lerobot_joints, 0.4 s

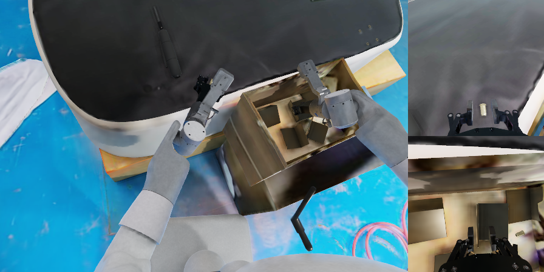R joints 38 45 -57 -84 69 55 -32, 519 -308 761, 47 -15 -87, 26 -91 31, 24. L joints -16 8 34 -72 -8 9 4, 583 10 808, 87 -39 -31, -45 -88 -16, 29. Camera 154 193 1486, 33 -19 -92, -8 -98 17
{"right_j1.pos": 38.1, "right_j2.pos": 44.8, "right_j3.pos": -56.9, "right_j4.pos": -84.5, "right_j5.pos": 69.2, "right_j6.pos": 55.3, "right_j7.pos": -32.3, "right_grip.pos": 33, "left_j1.pos": -16.2, "left_j2.pos": 8.2, "left_j3.pos": 33.9, "left_j4.pos": -71.6, "left_j5.pos": -7.9, "left_j6.pos": 9.4, "left_j7.pos": 3.5, "left_grip.pos": 40}

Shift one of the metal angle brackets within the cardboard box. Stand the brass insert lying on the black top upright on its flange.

{"right_j1.pos": 38.8, "right_j2.pos": 43.8, "right_j3.pos": -58.5, "right_j4.pos": -82.1, "right_j5.pos": 71.3, "right_j6.pos": 54.0, "right_j7.pos": -34.6, "right_grip.pos": 32, "left_j1.pos": -17.7, "left_j2.pos": 7.8, "left_j3.pos": 34.6, "left_j4.pos": -68.8, "left_j5.pos": -7.6, "left_j6.pos": 8.0, "left_j7.pos": 2.1, "left_grip.pos": 39}
